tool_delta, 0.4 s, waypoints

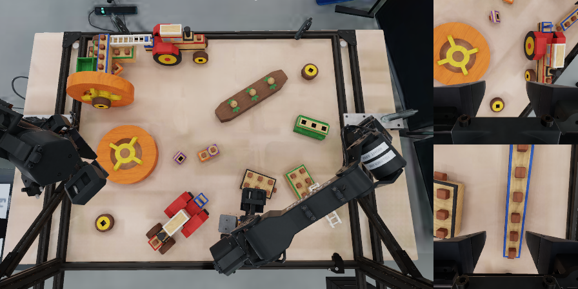R 87 737 -74, 0 100 1, -12 1 -99, 54. L -246 526 62, 29 95 -12, 63 -28 -72, 51. Camera 805, 0 98 20, 100 0 0

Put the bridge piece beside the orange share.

R516515500500501507501 L500500500500500500501
